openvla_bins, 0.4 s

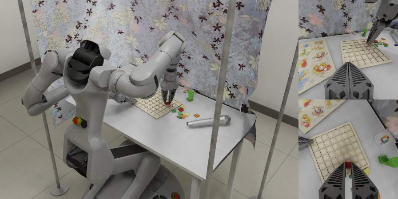R 107 11 2101, -4 75 66, 94 -19 27, 22. L -86 9 2138, 67 27 69, 53 48 -70, 0. Camera 1234, 0 -83 -56

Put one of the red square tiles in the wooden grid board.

94 129 133 127 86 98 41 128 128 128 128 128 128 0
